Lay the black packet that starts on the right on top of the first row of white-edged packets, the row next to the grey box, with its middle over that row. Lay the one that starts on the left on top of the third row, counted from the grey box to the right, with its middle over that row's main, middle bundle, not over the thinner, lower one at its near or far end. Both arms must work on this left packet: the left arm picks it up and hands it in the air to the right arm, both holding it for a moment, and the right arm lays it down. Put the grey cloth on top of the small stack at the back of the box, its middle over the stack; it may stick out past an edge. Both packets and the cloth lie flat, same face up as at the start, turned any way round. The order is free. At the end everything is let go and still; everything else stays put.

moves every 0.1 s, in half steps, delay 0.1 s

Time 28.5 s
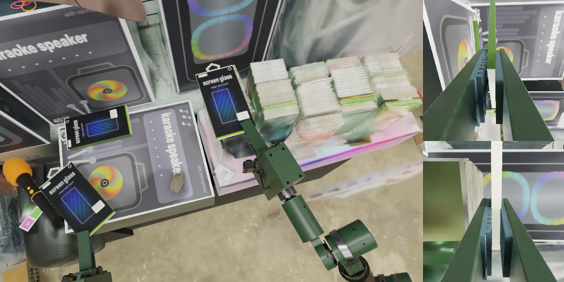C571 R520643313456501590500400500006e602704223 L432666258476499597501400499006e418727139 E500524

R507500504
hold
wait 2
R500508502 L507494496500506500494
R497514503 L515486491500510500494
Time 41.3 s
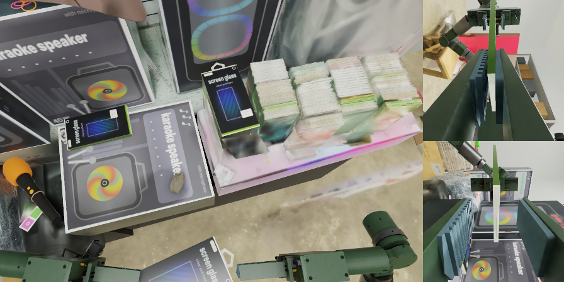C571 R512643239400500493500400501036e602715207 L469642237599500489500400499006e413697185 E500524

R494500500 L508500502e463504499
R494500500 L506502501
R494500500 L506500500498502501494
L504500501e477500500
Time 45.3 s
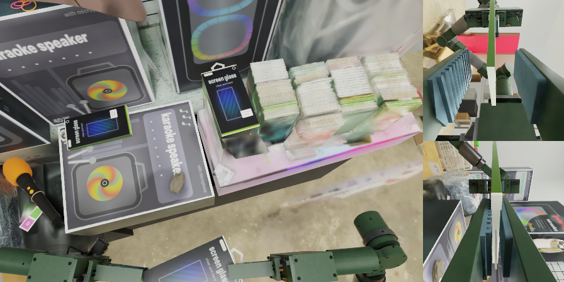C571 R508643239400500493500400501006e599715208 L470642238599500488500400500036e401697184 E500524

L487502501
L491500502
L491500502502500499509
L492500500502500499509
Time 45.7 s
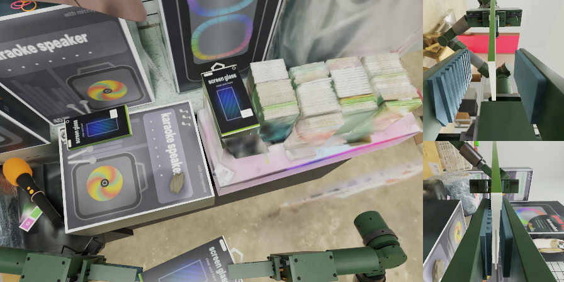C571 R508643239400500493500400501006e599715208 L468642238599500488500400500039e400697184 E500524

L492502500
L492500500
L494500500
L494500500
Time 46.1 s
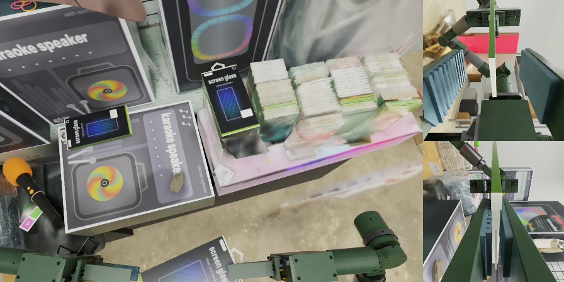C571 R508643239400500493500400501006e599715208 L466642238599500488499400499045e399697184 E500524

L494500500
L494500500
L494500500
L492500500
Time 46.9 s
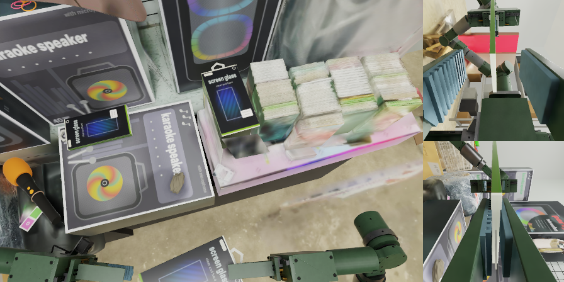C571 R508643239400500493500400501006e599715208 L463642238599500488499400499045e397697184 E500524

hold
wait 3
R499500504e498500500
R495500511500504500495e494500500
R491500520500510500495e490502499
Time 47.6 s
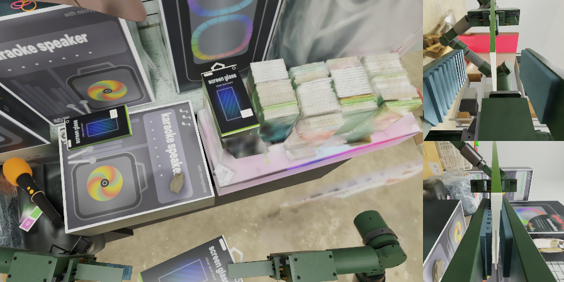C571 R508643240400500494500400501006e598715208 L463642239599500488499400499045e397696184 E500524

R488500530500514500495e484502498
R488500540500516500495e478504498
R485498550502520500495e474504497
R486496556502526500495e468504496
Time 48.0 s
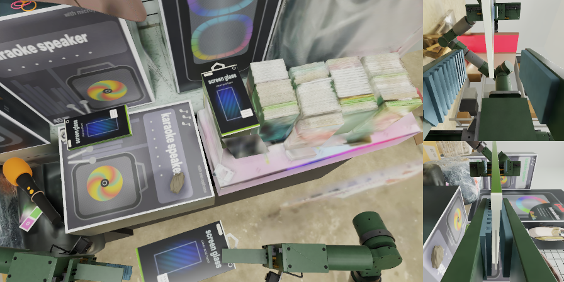C571 R505643247400501505499400500006e595716208 L463642239599500488499400499045e397696184 E500524

R488494565500528502495e464504495
R492494572500530502495e462504495
R497494576500534502495e458504494
R502492581499536504495e455504491
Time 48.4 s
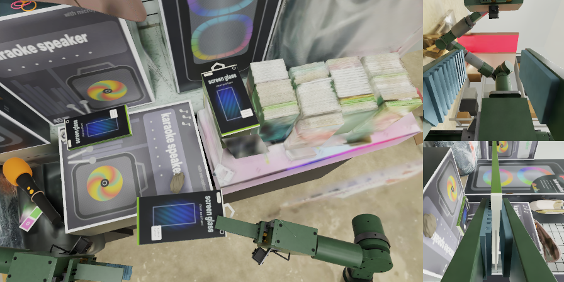C571 R503643262404500528500400500006e587716207 L463642239599500488499400499045e397696184 E500524

R510490583501538504495e453502490
R518490583501540502495e451500490
R526492583499540504495e451498490
R535492581499542504495e449498489
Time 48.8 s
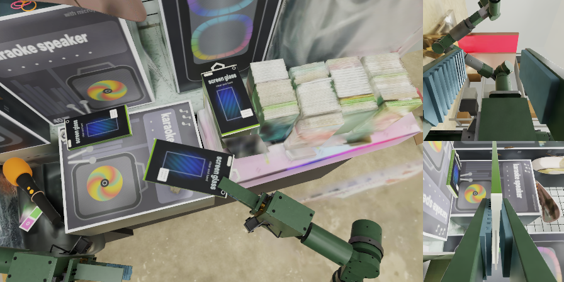C571 R507640283419497558503400500006e575716204 L463642239599500488499400499045e397696184 E500524

R542492577499542504495e448496487
R550492572499542504495e448494487
R557494566499542504495e448494487
R561496559500542502495e448492485
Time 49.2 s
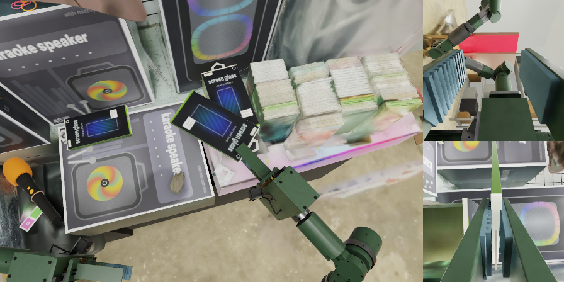C571 R516640298439497579505400499006e566716202 L463642239599500488499400499045e397696184 E500524

R565498552500542502495e451492483
R570500542498540501495e453490484
R570504534498538500495e454490484
R570504526498536500495e457490481
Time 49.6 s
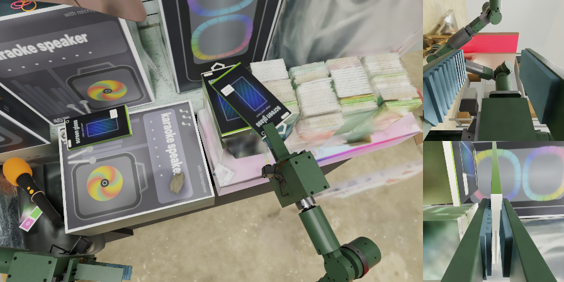C571 R532640309467497594505400499006e555714198 L463642239599500488499400499045e397696184 E500524

R567504519498534500495e457488483
R565504512499532498495e461488482
R560506507499528498495e465490483
R555506502499526498495e469490484
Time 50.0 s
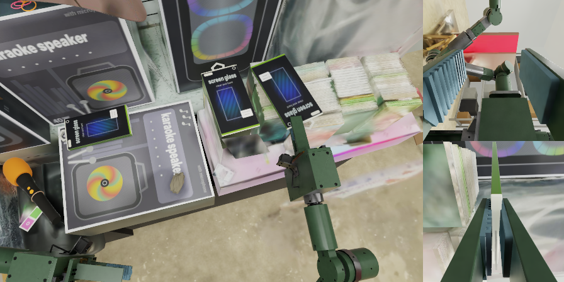C571 R546641313491499600503400499006e547711194 L463642239599500488499400499045e397696184 E500524

R550506498499524498495e472490487
R544506499499520498495e476490488
R536506497499516498495e480492491
R526504496499514498495e484494492
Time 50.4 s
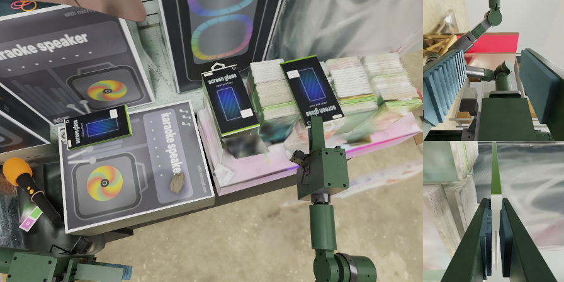C571 R558642313510500600501400500006e541709192 L463642239599500488499400499045e397696184 E500524

R519502497498510500495e489494495
R511500497e494496499
R504502499e498500500
hold
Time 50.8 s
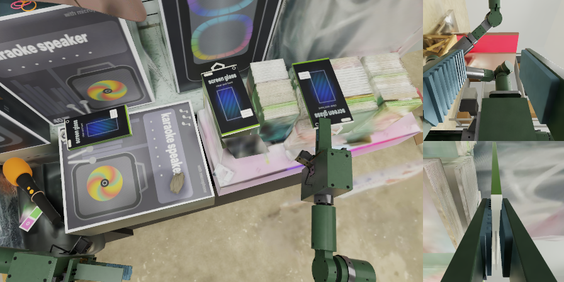C571 R561642312514501599501400500006e539709190 L463642239599500488499400499045e397696185 E500524

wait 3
R500508500 L504506509504494509500
R500516502 L508510518510492519500
R500518502e542524505 L509510521511492521500
R500518502e553528509 L509512521512492519500
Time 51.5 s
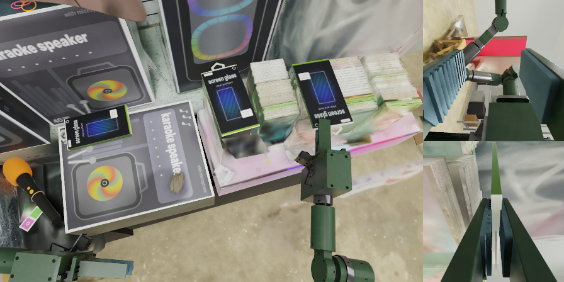C571 R561644312514500599501400500006e540710190 L463644241599509492508400495045e395694186 E500524

R503518503499502496495 L509512521512492519500
R501520502 L509512521509490521500
R500520502e533518498 L509512521509490521500
R500518502e539520502 L509512521511492521500
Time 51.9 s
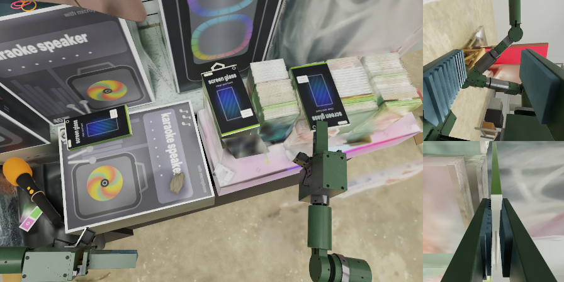C571 R561648313515500599500400500006e547714190 L465647246597525500524404489045e393690189 E500524

R501510502 L509510521511492521505
L509510521512492519505
R500500500500500500514 L509512521512492519500
R500502500500500500514e523508508 L509512521509492521500
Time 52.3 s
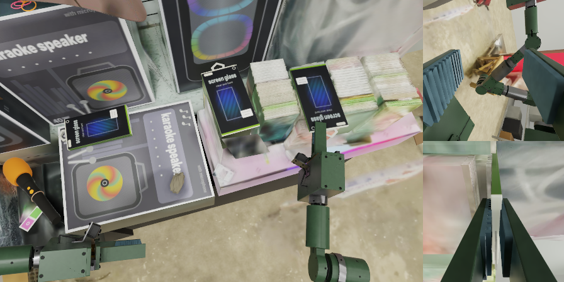C571 R561649313515500599500400500014e551716190 L468650251591541510542411482049e391685192 E500524

R500500500500500500505e527508509 L507510520509490521500
L507510520512490519500
R498502491 L509512521512492519500
R498502483 L509512521511492521500
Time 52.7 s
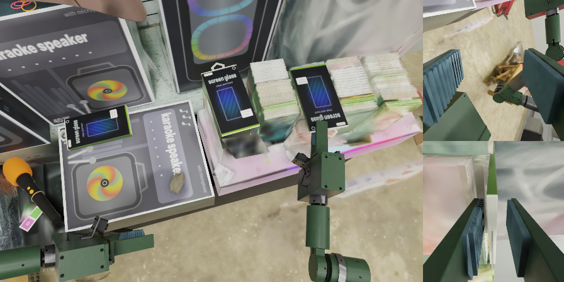C571 R561649312515500599500400500019e553717191 L469653255582554520557421479049e391680195 E500524

R497502481 L509510521511492521500
R496502483e520510495 L509510521510492519500
R496502483e523512498 L509510521510492519505
R497502481 L509510521511492521505
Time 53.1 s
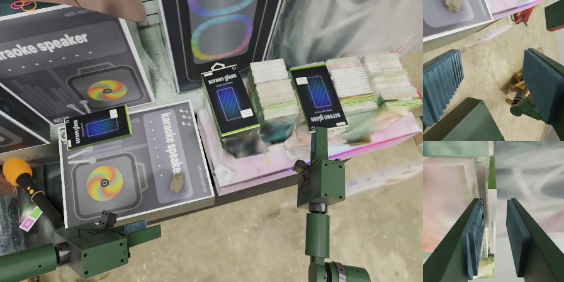C571 R561649309515500599500400500019e553717189 L471655259573563528568431477051e391676197 E500524

R497502481500500500507 L509510521511492521500
R497500481500500500507 L509510521512492519500
R497500481500500500513 L509510521512490519500
R495504480500498500512e520510495 L509510521509490521500
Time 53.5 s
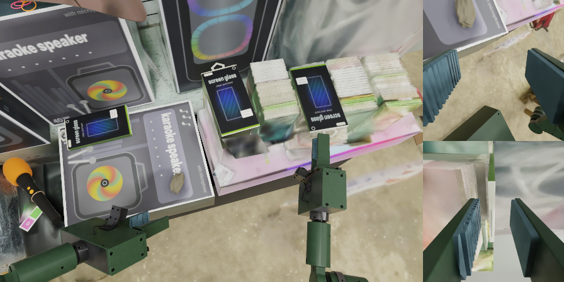C571 R560648304516499599499400499029e554719186 L473657264560570538580444477054e393672200 E500524

R496504491e524510504 L509510521509492521500
R498506500 L509510521511492521500e529490509
R498506500 L509510521511492521500e531492508
R498506500 L510510519510492519500
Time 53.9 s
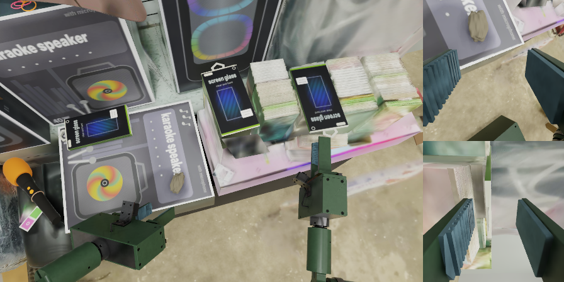C571 R560648302515498599499400498035e556719186 L474660269545576548589460479054e397668203 E500524

R498506500 L506504510506496510500
R500504500 L506504510506496510505
R500504500e520504511 L504508516509494515505
R498504501e522504512 L507506512507496512500
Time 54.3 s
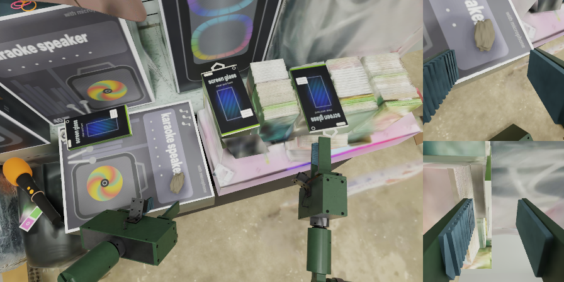C571 R560648302515498599499400498035e556720186 L476662272533577554594472481059e401665204 E500524

R498506501 L505506512505496512500
R498506500 L505506512505496512500e526500503
R500506500 L506504510506496510500e529504501
R500506500 L506504508504496509500
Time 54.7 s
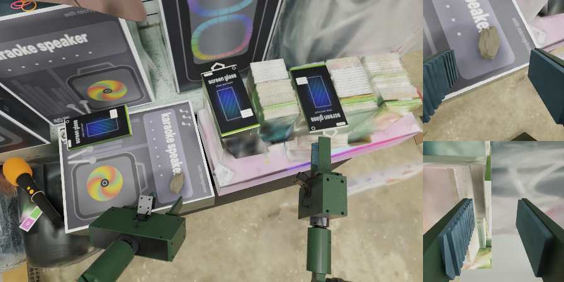C571 R560648302515498599499400498035e558720186 L477663275525577559597481483059e405664205 E500524

R498504500 L504504507504496507500
R498504501 L504502507504496507500
R500506502 L504504507504496507500
R500506500 L504502507504498507500e524510496
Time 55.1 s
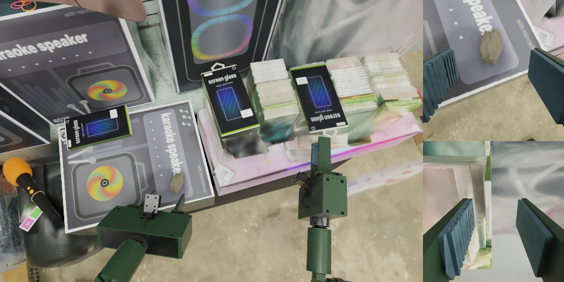C571 R560648302515498599499400498035e558720187 L477664276519577561598487486059e407663205 E500524

R498506500 L503502505503498505500e526512496
R498506500 L505504503501498504500
R498504500 L503504505
R498506501 L503502505503498503500
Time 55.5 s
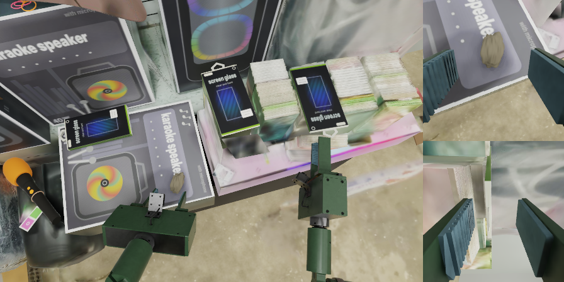C571 R560648302515498599499400498035e558720186 L478665278515577563599492487059e411664205 E500524

R498506501 L503502505505498505500e517508496
R500506500 L503504505502498507500e521508497
R500506500 L503504505503498505500
R498506500 L503502505503498505500
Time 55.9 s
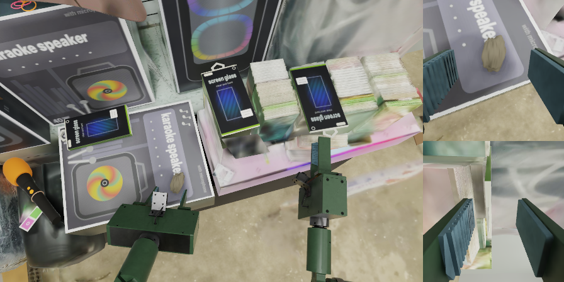C571 R560648302515498599499400498035e558720186 L478665279511575565599496488059e413665205 E500524

R498504500 L503502505503496505500
R498504501 L503502505503498505500
R498506501 L503502505
R500506500 Le516508496
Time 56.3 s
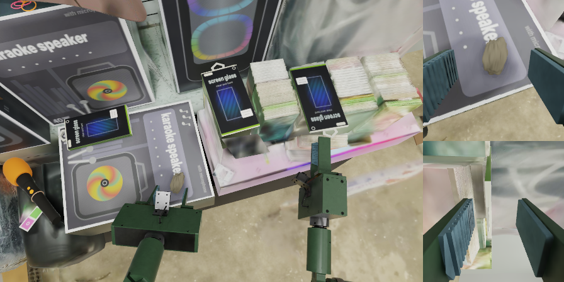C571 R560648302515498599499400498035e558720187 L479666280507575566599499490059e415664205 E500524

R500506500 Le514510495
R498506500
R498506500
R498504500
